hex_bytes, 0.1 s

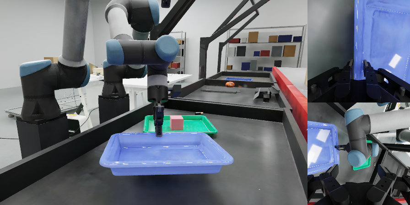R 27 -142 585, -6 82 57, -4 -58 82, 85. L 17 263 680, 2 91 -42, 6 -42 -91, 21. Camera 370, 0 23 97, 100 0 0

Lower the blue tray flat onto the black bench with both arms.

8008008008008008000007F87F67FB8367FD802FFC
